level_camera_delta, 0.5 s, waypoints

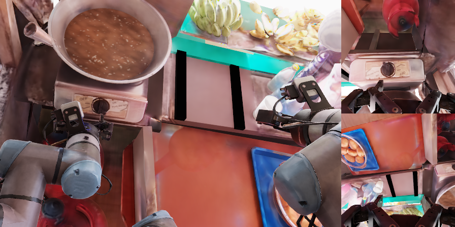R 430 547 301, 9 88 47, -98 0 19, 87. L 1 821 390, -4 63 78, -100 -7 1, 88. Camera 1065, 27 85 45, 95 -30 0

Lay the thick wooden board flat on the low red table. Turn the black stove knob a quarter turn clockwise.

R386642493483485506500 L526518471513507491500
